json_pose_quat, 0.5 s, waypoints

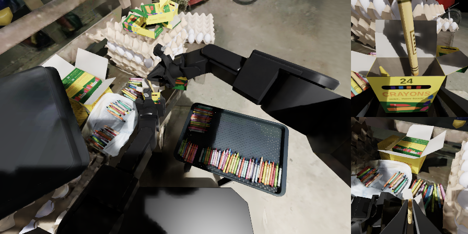R 637 117 169, 6 90 -43, 100 -5 2, 6. L 634 124 56, 97 4 -24, 4 -100 0, 70. Base. Camera 219 24 596, 50 0 -86, 1 -100 1
{"right": {"position": [0.637, 0.117, 0.169], "rotation": [0.363, -0.609, -0.585, -0.394], "gripper": 0.006}, "left": {"position": [0.634, 0.124, 0.056], "rotation": [0.011, -0.786, -0.017, -0.618], "gripper": 0.070}, "base": [0.000, 0.000, 0.000]}

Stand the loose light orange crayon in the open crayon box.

{"right": {"position": [0.638, 0.119, 0.135], "rotation": [0.364, -0.609, -0.585, -0.393], "gripper": 0.001}, "left": {"gripper": 0.064}}
